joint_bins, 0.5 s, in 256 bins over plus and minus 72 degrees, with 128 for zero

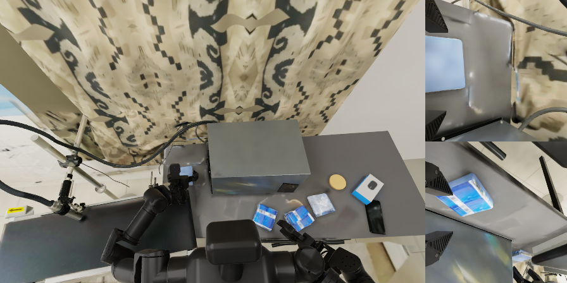R joints 101 -36 -46 -139 59 -24 -7, 170 -279 118, 65 49 -59, 47 35 81, 55. L joints -14 45 -25 -118 85 44 55, 503 189 71, 66 -5 -75, -4 -100 4, 108. Camera 6 36 1298, 49 -1 -87, -7 -100 -2

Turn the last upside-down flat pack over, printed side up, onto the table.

128 128 128 128 128 128 128 132 107 132 106 147 143 122 132 255
